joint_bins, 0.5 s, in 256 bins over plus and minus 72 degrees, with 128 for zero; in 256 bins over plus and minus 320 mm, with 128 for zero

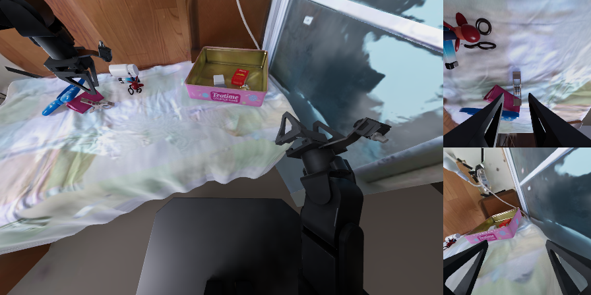R joints 18 -1 10 -143 -9 -15 31, 432 -175 92, 100 2 3, 3 -95 -32, 99. L joints 105 -54 -117 60 87 -67 -75, 584 446 79, -4 7 -100, -94 -33 1, 42. Torso joints 289. Base. Camera 216 24 326, 51 1 -86, 1 -100 0

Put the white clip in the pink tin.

128 128 128 128 128 128 128 253 125 127 130 127 124 127 131 106 128 128 128 128
